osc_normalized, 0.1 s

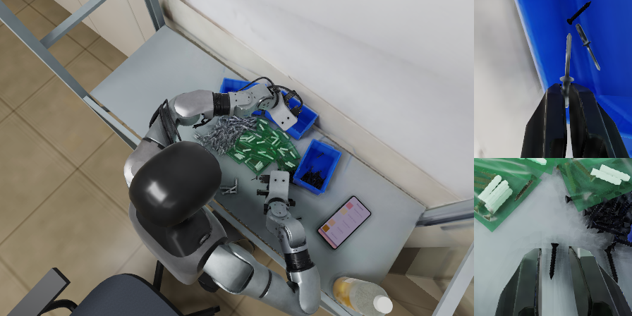R 246 -86 32, 55 41 -72, 59 -81 -1, 16. L 449 47 78, 57 -19 -80, -76 26 -60, 4. Camera 30 -128 881, 23 20 -95, 67 -74 0

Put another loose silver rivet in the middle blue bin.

[0.000, 0.000, 0.000, 0.000, 0.000, 0.000, 0.57, 0.004, 0.000, -0.011, 0.000, 0.000, 0.000, 1.00]
